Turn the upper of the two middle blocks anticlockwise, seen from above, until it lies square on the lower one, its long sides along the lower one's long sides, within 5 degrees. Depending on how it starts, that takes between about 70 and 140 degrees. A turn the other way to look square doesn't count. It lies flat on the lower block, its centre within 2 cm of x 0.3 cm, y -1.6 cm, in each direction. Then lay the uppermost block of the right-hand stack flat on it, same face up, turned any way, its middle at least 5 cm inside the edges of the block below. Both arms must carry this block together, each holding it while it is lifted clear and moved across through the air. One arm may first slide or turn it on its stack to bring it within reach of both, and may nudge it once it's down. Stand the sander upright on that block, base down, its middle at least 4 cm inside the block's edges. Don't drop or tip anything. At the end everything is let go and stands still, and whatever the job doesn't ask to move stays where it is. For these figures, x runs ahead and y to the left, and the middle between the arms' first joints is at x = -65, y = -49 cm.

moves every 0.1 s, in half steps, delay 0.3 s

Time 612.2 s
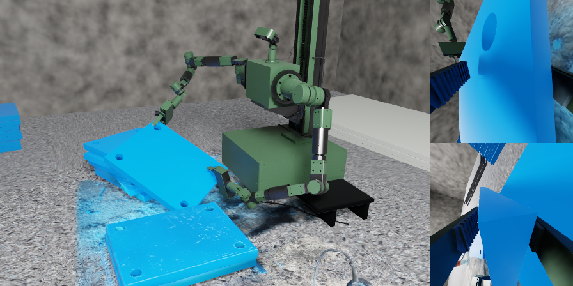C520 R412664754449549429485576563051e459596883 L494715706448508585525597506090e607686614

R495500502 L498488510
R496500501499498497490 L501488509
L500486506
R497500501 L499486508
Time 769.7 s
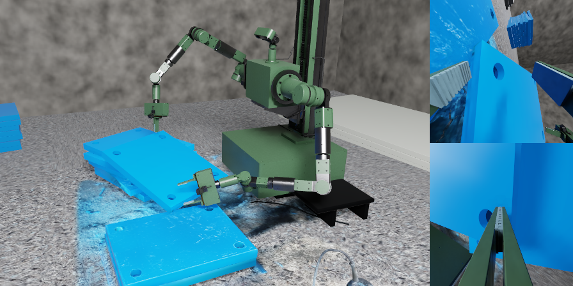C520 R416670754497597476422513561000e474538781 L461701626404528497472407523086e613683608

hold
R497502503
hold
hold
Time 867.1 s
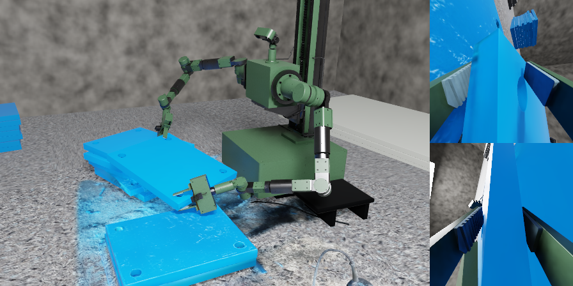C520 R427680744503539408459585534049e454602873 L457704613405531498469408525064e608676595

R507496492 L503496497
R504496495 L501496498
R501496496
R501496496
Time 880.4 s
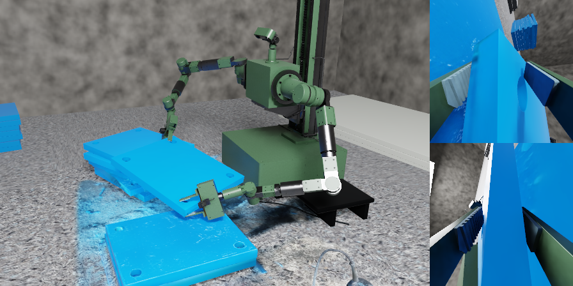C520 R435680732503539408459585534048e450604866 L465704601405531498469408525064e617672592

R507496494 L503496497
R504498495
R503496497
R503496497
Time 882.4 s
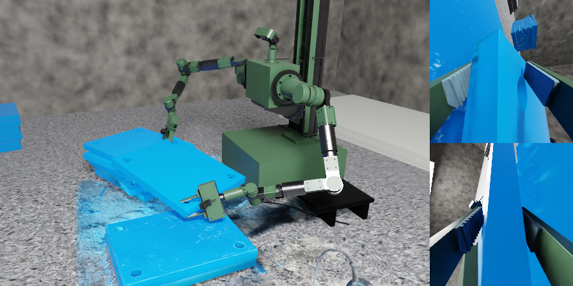C520 R436680730503539408459585534048e450604864 L466704599405531498469408525064e619671591

R504496495
R503496497 L500496500
R503496499 L499496502
R503498499 L499496502
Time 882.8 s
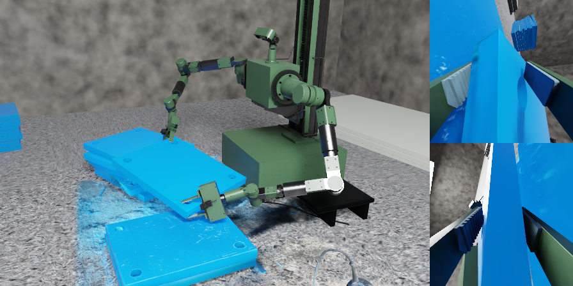C520 R437680729503539408459585534048e450604864 L467705598405531498469408525064e619671591

R503498497
R503496499
R503496499
R503496499 L499496502
R503496499
R503498497 L499496502
R503498497 L499496502
R503496499 L499496502
R501496498 L499496502
R503496499
R504498495 L501496498
R505498493 L501496496
R507496492 L503496497
R507496492 L503496497
R507496492 L504498495
R507496492 L503498497
R504498495 L501496498
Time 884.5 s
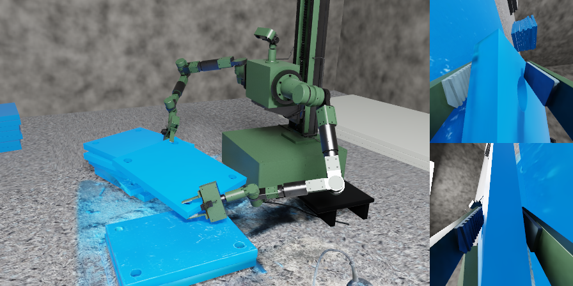C520 R438680728503539408459585534048e449604863 L468704596405531498469408525064e620671591

R503498497 L500496500
R503496499
R503496499 L499496504
R503496497 L499496502
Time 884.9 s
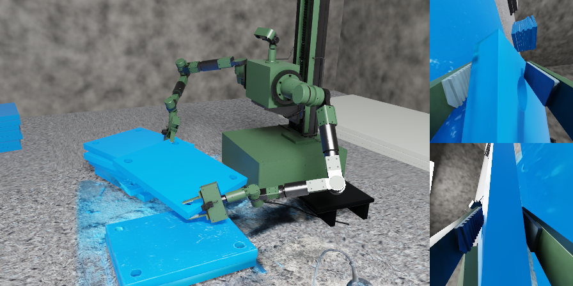C520 R439680727503539408459585534048e449604862 L468704596405531498469408525064e621670591

R503496497 L499496502
R503498499 L499496502
R503496499 L499496502
R503496499 L499496502
R503498499 L499496502
R503496497 L499496504
R503496497 L499496502
hold
R503496497 L500496500
R505496493 L501496498
R507498492 L501496496
R507496492 L504496495
R507496492 L504496495
R507496492 L503496497
R504498495
R503498497
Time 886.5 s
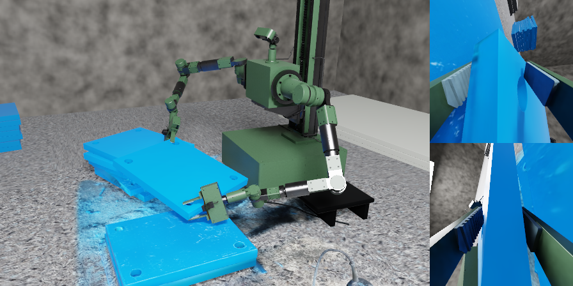C520 R439680726503539408459585534048e449605862 L469704594405531498469408525064e621670590

R503496497
R503496499
R503496499
R503498499
R503498499
R503496497
R503496497
R503498499
R503498499
R503496499
R503496499
R504496495 L500498500
R505498493 L501496496
R507498492 L502496494
R507496492 L504498495
R507496492 L503496497
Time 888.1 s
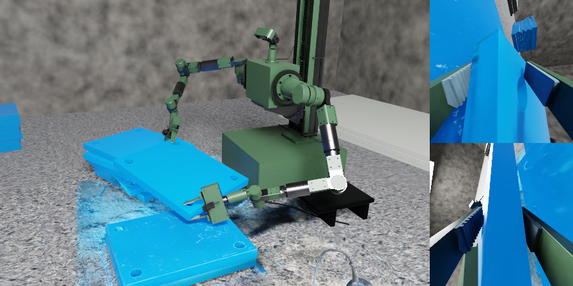C520 R440680725503539408459585534048e448605861 L470704593405531498469408525064e622670590

R507498492 L503496497
R504496495
R503496497
R503496497 L499496504
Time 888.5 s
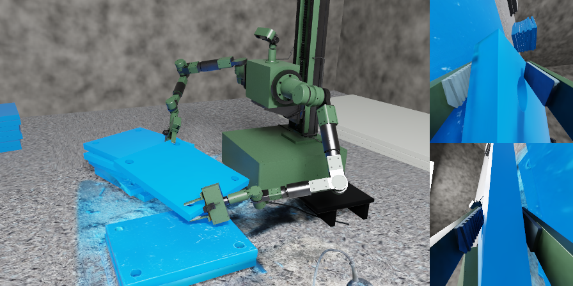C520 R441680723503539408459585534048e448605860 L470704592405531498469408525064e623670590

R503498497 L499496504
R503498499 L499496502
R503496499 L499496502
R503496497 L497496501
R503496497 L497496501
R503496499 L499496502
R503496499 L499496502
R503498499 L499496504
R503498499
R503496499
R504496495 L500496500
R507496494 L501496496
R507496492 L504496495
R505496491 L503498497
R505498491 L503498497
R507498492 L501496496
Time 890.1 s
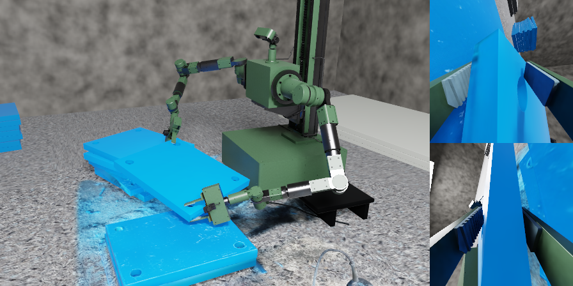C520 R441680723503539408459585535048e448605859 L471704591405531498469408525064e623669590

R507496494 L501496498
R503496497 L500496500
R503496499 L499496502
R503496499 L499496504
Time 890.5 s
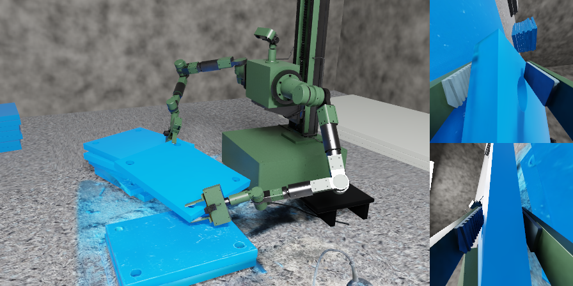C520 R442680721503539408460585535048e448605858 L472705590405531498469408525064e624669590

R503498497 L499496504
R503498497 L499496502
R503496499 L499496502
R503496499 L499496502
R503496499 L499496502
R503496499 L499496502
R503496497 L499496502
R503496497 L499496504
R503498499 L499496504
R504496495 L500496500
R507496494 L501496496
R507498492 L503496497
R507498492 L503496497
R507496492 L502496494
R507496492 L501496496
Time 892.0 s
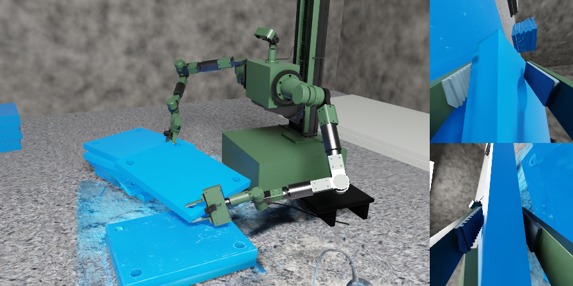C520 R442680721503539408460585535048e447605858 L472705589405531498469408525064e624669589

R504496495
R503496497
R503498497
R503498497
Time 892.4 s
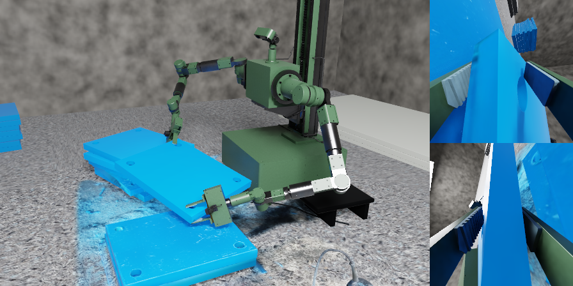C520 R443680720503539408460585535048e447606857 L472705588405531498469408525064e625668589

R503496497
R503496499 L499496502
R503496499
R503496499 L499496502
R505498498 L499496502
R503498497 L499496502
R503496499 L499498502
R503496499 L499496504
R503496499 L499496504
R503496499
R506498496 L500496500
R507498494 L503496497
R507496492 L504496495
R505496491 L501496496
R507496492 L501496496
R507496492 L502496494
R505498493 L501496498
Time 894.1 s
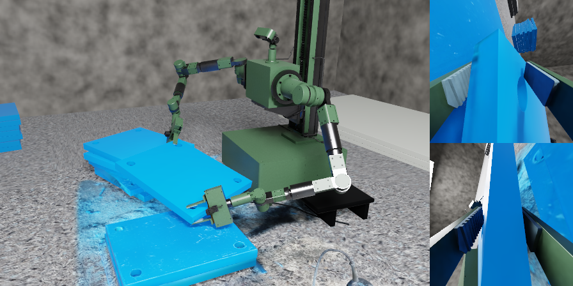C520 R444680718503539408460585535048e447606856 L473705587405531498469408525064e625668589

R503498497
R504496499 L499496502
R503496497 L499496502
R503498497 L499496502
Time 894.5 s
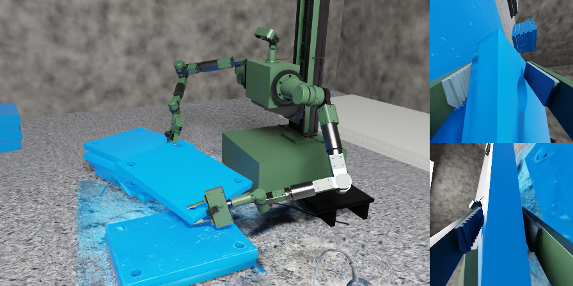C520 R444680717503539408460585535048e447606855 L474705586405531498469408525064e626668589

R503496499 L499496502
R503496499 L499496502
R503496497 L499496502
R503498497 L499496502
R503498499 L499496502
R503496499 L499496502
R503496499 L499496504
R503496499 L499496502
R504496495 L500496500
R507496494 L501496498
R507498492 L503496497
R507498492 L503496497
R507496492 L504498495
R507496492 L502496494
R504496495 L501496498
R503498497
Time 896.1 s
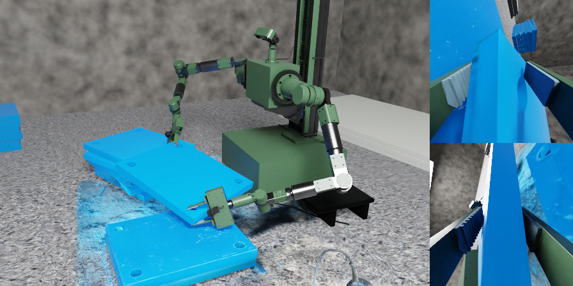C520 R445680716503539408460585535048e446606854 L475705585405531498469408525064e626667589

R503498497 L499496502
R503496499 L499496502
R503496499 L499496502
R503496497 L499494502
R503498499 L499496502
R503498499 L499496502
R503496499 L499496504
R503496497 L497496501
R503496497 L497496501
R503496499 L499496502
R503496499 L499496502
R503498499 L499496502
R504498495 L500496500
R505496493 L501496498
R507496492 L501496496
R507496492 L504496495
R507496492 L504496495
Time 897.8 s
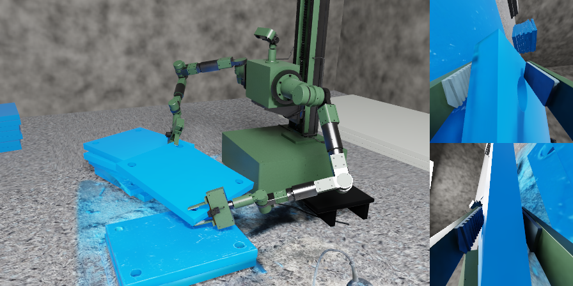C520 R445680715503539408460585535048e446606853 L475705584405531498469408525064e627667588

R507498492 L501496496
R504496495 L501496498
R503496497 L499496502
R503498497 L499496502
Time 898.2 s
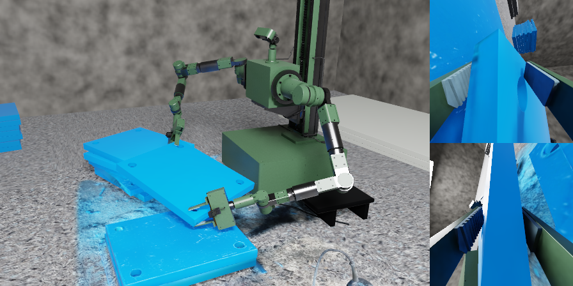C520 R446680714503539408460585535048e446606852 L476705583405531498469408525064e627667588

R503498499 L499496502
R503496499 L499496502
R503496497 L499496502
R503496497 L499496502
R503496499 L499496502
R503496499 L499496502
R503498499 L499496502
R503498497 L499496502
R503496497 L499496502
R503496499 L499496502
R503496497 L500496500
R507496494 L501496496
R507496492 L501494496
R507498492 L501496496
R507498492 L502496494
R507498492 L504496495
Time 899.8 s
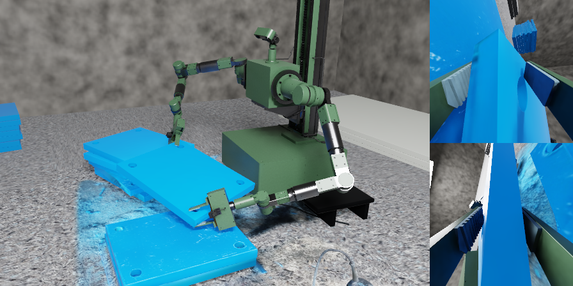C520 R447680713503539408460585535048e446606852 L476705582405531498469408525064e628666588

R504496495 L503496499
R503496497 L499496502
R503496497 L497496501
R503496497 L499496502
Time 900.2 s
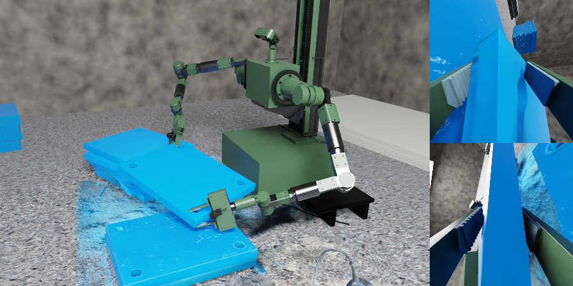C520 R447680712503539408460585535048e445607850 L477705581405531498469408525064e628666588

R503498499 L499496502
L499496502
R503496499 L499496502
R503496497 L499496502
R503498499 L499496502
R503496499 L499496502
R503496499 L497496501
R503496499 L497494501
R503498499 L499494502
R503498497 L499496502
R503496497 L499496502
R504496495 L501496498
R505496493 L501496496
R507496492 L501496496
R507498492 L501496496
R507498492 L503496497
R507496492 L504496495
R504496495 L501494498
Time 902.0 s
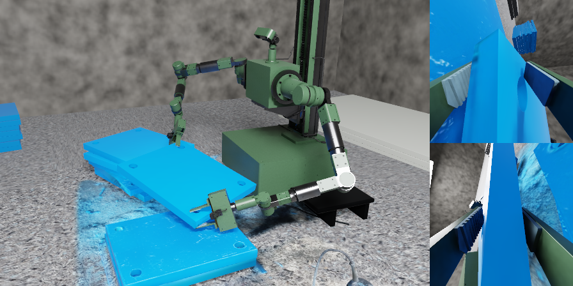C520 R448680711503539408460585535048e445607849 L477705580405531498469408525064e629666588

R503496497 L499496502
R503496497 L499496502
R503496499 L499496502
R503498499 L497496501
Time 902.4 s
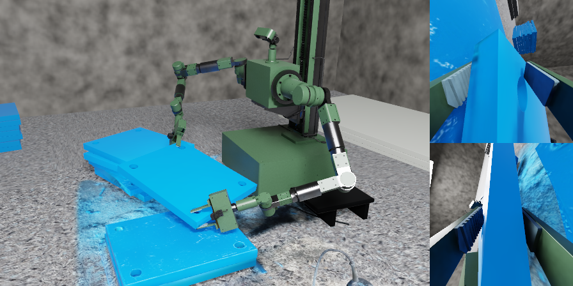C520 R449680710503539408460585535048e445607848 L478705579405531498469408525064e629665587

L499496502
R503496499 L499496502
R503496499 L499496502
R503496499 L499494502
R503496497 L499496502
R503496497 L497496501
R503498499 L497496501
R503498499 L499496502
R504496495 L501496498
R507496494 L501496496
R507498492 L503496497
R507498492 L504496495
R507496492 L502496494
R505496491 L501494496
R504496495 L501494498
R503496497
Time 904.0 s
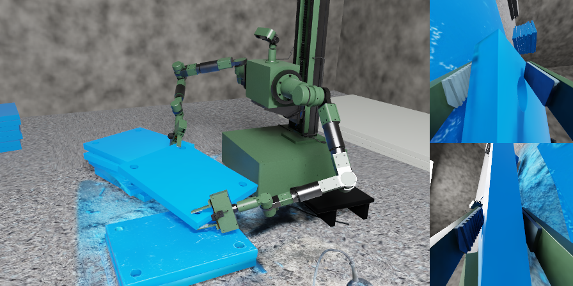C520 R449680709503539408460585535048e445607847 L479705577405531498469408525064e630665587

R503496499 L499496502
R503496499 L499496502
R503498499 L499496502
R503498499 L499496502
R503496497 L499496502
R503496497 L499496502
L497496501
L499496502
R503498499 L499496502
R503498499 L499496502
R503496499 L499496502
R504496495 L501496498
R507496494 L501496496
R507496492 L501496496
R505496491 L501496496
R507498492 L502496494
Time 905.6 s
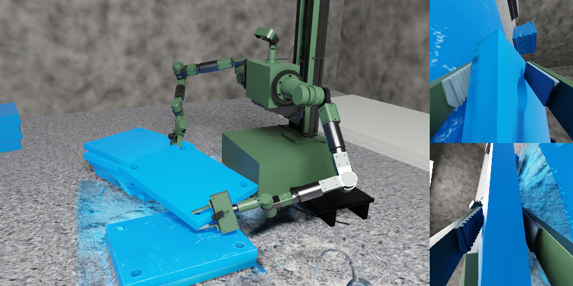C520 R450680708503539408460585535048e445607847 L479705577405531498469408525064e630665587

R507498492 L504496495
R504496495 L503496499
R503496497 L500496500
R503496499 L497496501
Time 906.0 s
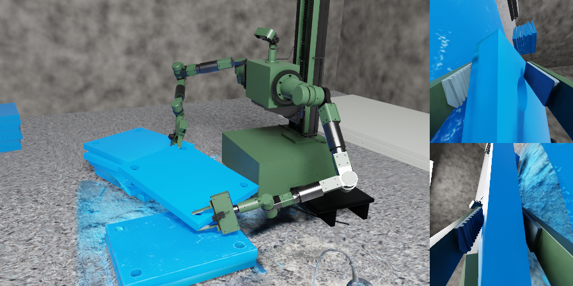C520 R451680707503539408460585535048e444608845 L480705575405531498469408525064e630664587

L499494502
R503498499 L499494502
R503498497 L499496502
R503496497 L497496501
R503496499 L497496501
R503496499 L499496502
R503496497 L499496502
R503498499 L499496502
R503496499 L499496502
R503496497 L499496502
R504496495 L501496498
R505496493 L501494496
R505496491 L501496496
R507498492 L502496494
R507498492 L502496494
R505496491 L502496494
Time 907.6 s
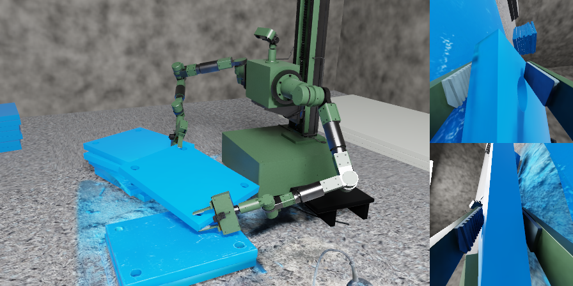C520 R451680706503539408460585535048e444608844 L480705574405531498469408525064e631664587

R504496495 L501496498
R503496497 L499496502
R503498497 L499496502
R503496499 L499496502
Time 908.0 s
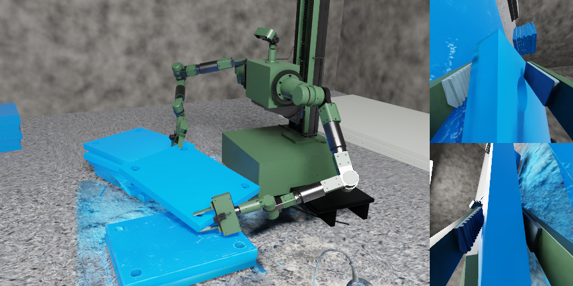C520 R452680704503539408460585535048e444608843 L481705573405531498469408525064e631664586

R503496499 L499496502
R503496497 L499494502
R503496499 L498494499
R503498499 L497496501
R503498499 L499496502
R503496497 L500496500
R503496497 L499496502
R503496499 L499494502
R503496499 L499494502
R504496495 L500496500
R507498494 L501496496
R507498492 L502496494
R505496491 L502496494
R505496491 L502496494
R507496492 L501496496
R506498496 L501496498
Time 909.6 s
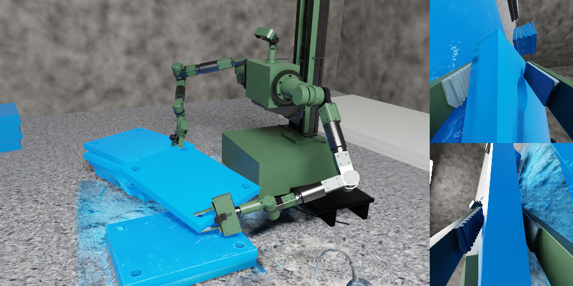C520 R452680703503539408460585535048e444608842 L482705572405531498469408525064e632663586

R503496497 L500496500
R503496497 L499496502
R503496499 L499496502
R503496499 L499494502
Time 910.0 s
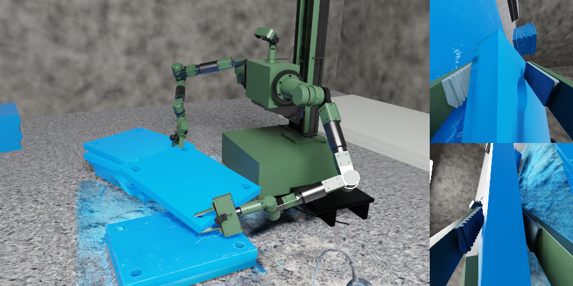C520 R453680702503539408460585535048e444608841 L482705571405531498469408525064e632663586

R503498499 L499494502
R503498497
R503496499
R503496499 L497496501
R503498499 L497496501
R503498499 L500496500
R503496497 L500496500
R503496497 L499496502
R503496499 L499496502
R503496497 L501496498
R505496493 L501496496
R505496491 L502494494
R507498492 L502494494
R507498492 L502496494
R505496491 L502496494
R505496493 L501496496
R503496497 L498496499
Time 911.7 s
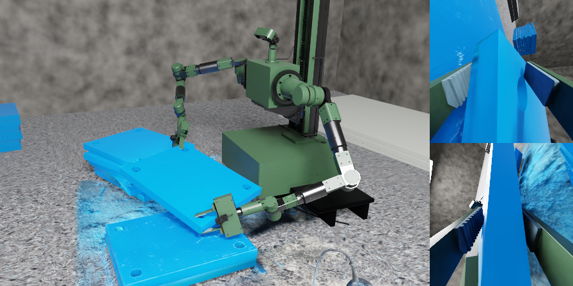C520 R453680701503539408460585535048e444608840 L483705570405531498469408525064e632663586

R503496499 L497496501
R503498499 L499496502
R503498497 L499494502
R503496497 L500496500
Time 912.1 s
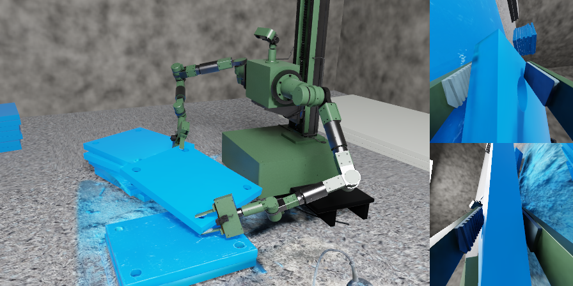C520 R454680701503539408460585535048e444608839 L483705569405531498469408525064e632663586

R503496499 L500496500
R503496499 L497494501
R503496499 L497494501
R503498499 L499496502
R503498499 L499496502
R503496499 L499496502
R503496497 L498496499
R503496497 L498494499
R504496495 L501494498
R505496493 L501496496
R507496492 L502496494
R507496492 L502496494
R507496492 L502496494
R505498491 L502494494
R504498495 L501494498
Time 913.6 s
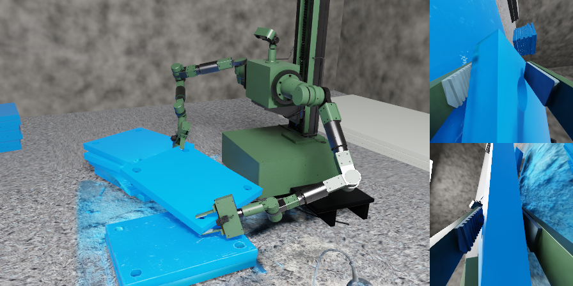C520 R454680699503539408460585535048e443609839 L483705568405531498469408525064e633662586

R503496497 L500496500
R503496497 L500496500
R503496499 L499496502
R503496499 L499496502
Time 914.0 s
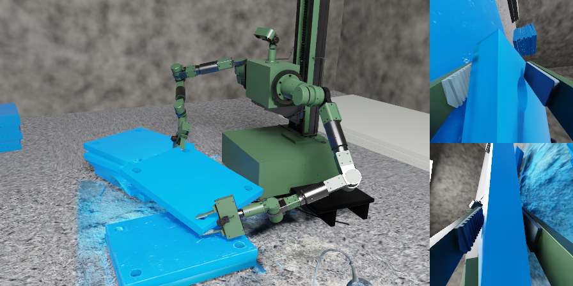C520 R455680699503539408460585535048e443609838 L484705567405531498469408525064e633662585

R503496499 L499496502
R503496497 L497496501
R503498497 L498496499
R503498499 L500494500
R503496499 L500494500
R503496499 L497496501
R503496499 L499496502
R503498499 L500496500
R504498495 L501496498
R505496493 L501494496
R507496492 L502494494
R507496492 L502496494
R507496492 L502496494
R505496491 L502496494
R505496493 L501496498
R503498497 L500496500
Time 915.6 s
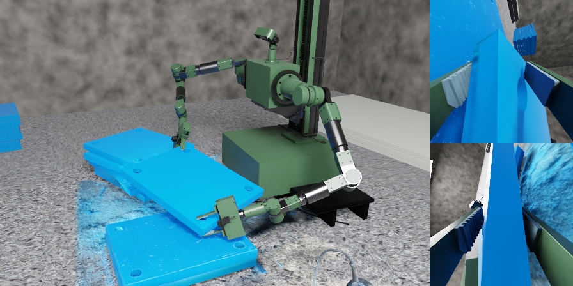C520 R456680697503539408460585535048e443609836 L485705566405531498469408525064e633662585

R503496499 L500494500
R503496499 L498496499
R503496497 L497496501
R503496499 L499494502
R503496499 L500494500
R503496497 L500496500
R503498497 L497496501
L497496501
R503496499 L499496502
R503496499 L500496500
R503496499 L500496500
R504496495 L501494498
R505496493 L501494496
R505496491 L502496494
R505496491 L502496494
R505498491 L502496494
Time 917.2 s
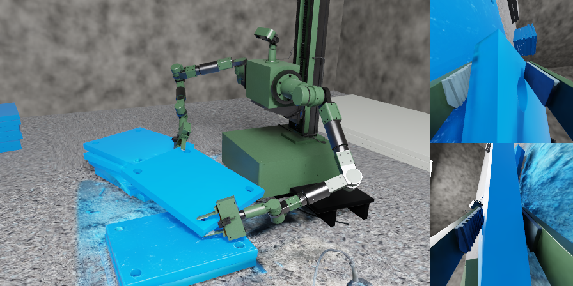C520 R456680696503539408460585535048e443609836 L485705565405531498469408525064e633661585

R507496492 L502496494
R504496495 L501494498
R503496497 L500494500
R503496497 L500496500
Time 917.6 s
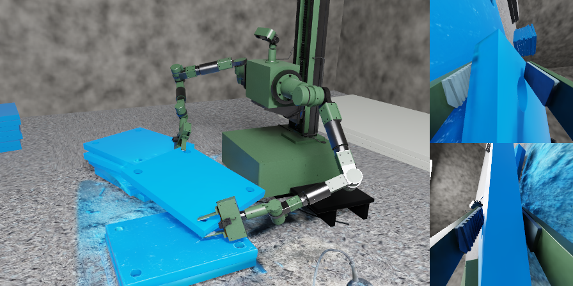C520 R457680695503539408460585535048e443609834 L486705564405531498469408525064e634661585

L497496501
R503496499 L497496501
L500494500
R503496499 L499494502
R503496499 L499496502
R503498499 L498496499
R503498497 L497496501
R503496497 L499496502
R501496498 L500494500
R503496499 L498494499
R504496495 L501496498
R505496493 L501496496
R507496492 L502494494
R505496491 L502494494
R505496491 L502496494
R507496492 L502496494
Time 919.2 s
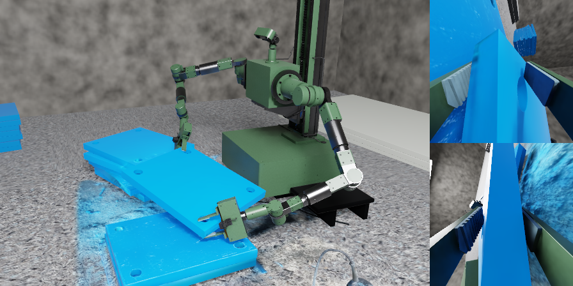C520 R457680694503539408460585535048e443609833 L486705563405531498469408525064e634661585

R505496493 L501494496
R503496497 L500496500
R503496499 L499496502
R503496499 L498494499
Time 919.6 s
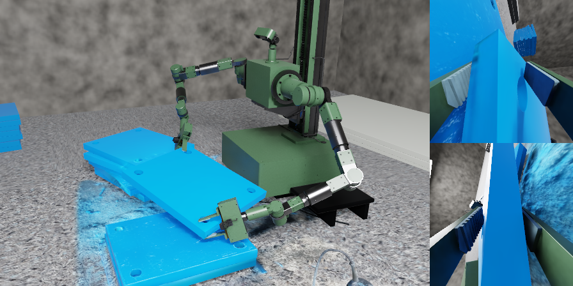C520 R458680693503539408460585535048e443609832 L487705562405531498469408525064e634661584

R503496497 L498496499
R503498497 L499496502
R503496499 L499494502
R503496499 L500494500
R503496499 L498496499
R503496499 L497496501
R503498497 L499494502
R501496496 L500496500
R503496499 L500496500
R503496499 L497494501
R503496499 L497494501
R504496495 L501496498
R505496493 L502496494
R505496491 L502494494
R505496491 L502494494
R507496492 L502496494
R507498492 L502496494
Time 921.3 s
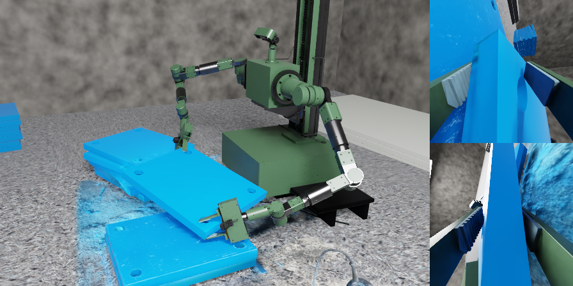C520 R458680692503539408460585535048e443609831 L487705561405531498469408525064e634660584

R505496493 L501494496
R503496497 L500494500
R503496499 L500496500
R503496497 L498496499
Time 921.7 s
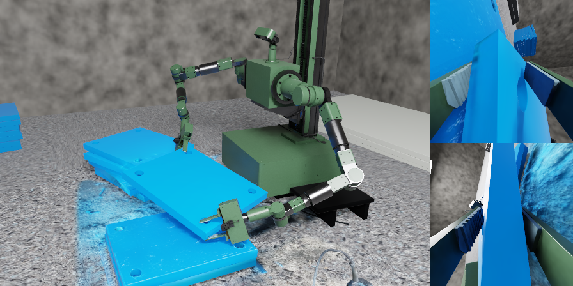C520 R459680691503539408460585535048e443610830 L488705560405531498469408525064e634660584

R503496497 L497494501
R503496499 L499494502
L500496500
R503496499 L498496499
R503496497 L498494499
R503498497 L500494500
R503498499 L500496500
R503496499 L497496501
R503496499 L497494501
R503496499 L500494500
R503496497 L500496500
R503498497 L500496500
R504496495 L501496498
R505496493 L501494496
R505496493 L502494494
R505496491 L502496494
R505496491 L500496494
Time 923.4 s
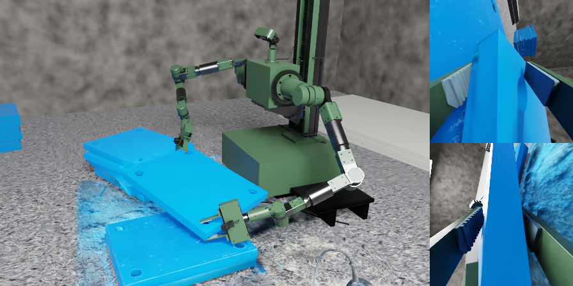C520 R459680690503539408460585535048e443610829 L488704559405531498469408525064e635660584

R507496492 L502496494
R505496493 L501494496
R503496497 L501494498
R503496499 L498494499
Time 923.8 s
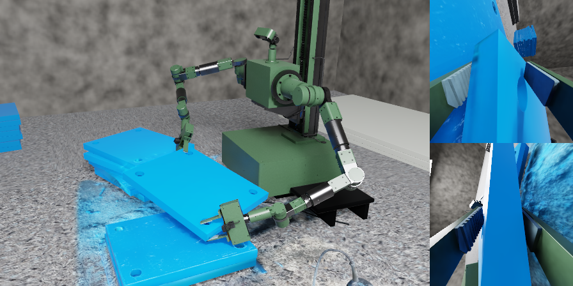C520 R460680689503539408460585535048e443610828 L489705558405531498469408525064e635660584

R503496499 L497494501
R503496497 L499496502
R503498497 L500496500
R503496499 L498494499
R503496499 L498494499
R503496499 L500494500
R501496498 L500496500
R503496497 L497496501
R503496497 L497494501
R503496499 L500494500
R504496495 L501496498
R505496493 L502494494
R505496491 L503494492
R507496492 L502496494
R507496492 L502496494
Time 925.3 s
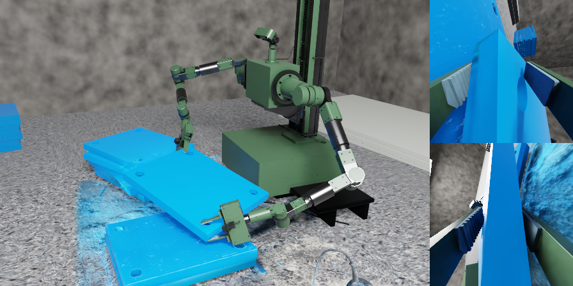C520 R460680689503539408460585535048e443610828 L489705557405531498469408525064e635659584

R505496491 L502494494
R505496493 L501494496
R503496497 L498494499
R503496499 L498496499
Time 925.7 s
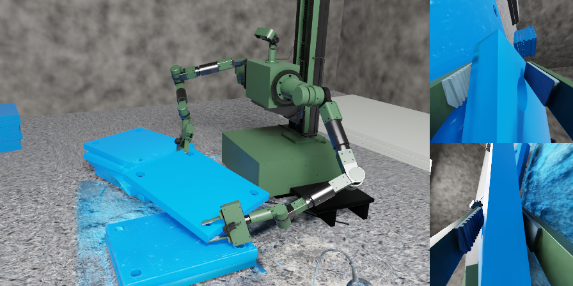C520 R461680687503539408460585535048e443610826 L490704556405531498469408525064e635659583

R503496499 L500496500
R503496499 L499494502
R503496497 L500496500
R501498496 L498496499
R503496499 L498494499
R503496499 L498494499
R503496499 L500494500
R503496499 L500494500
R503496497 L498496499
R501496496 L498496499
R504496495 L501494498
R505496493 L501494496
R505496491 L502496494
R505496491 L502496494
R505496491 L502494494
R505496491 L502494494
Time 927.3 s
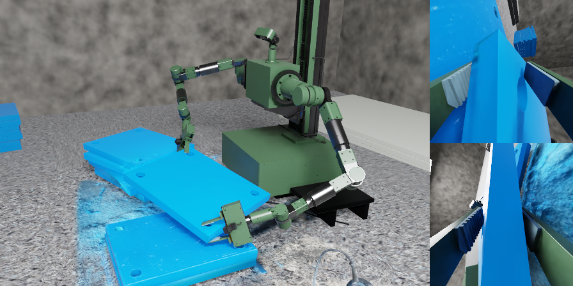C520 R461680686503539408460585535048e443610825 L490705555405531498469408525064e635659583

R505498493 L499494496
R503496497 L499494497
R503496499 L498494499
R503496499 L500494500
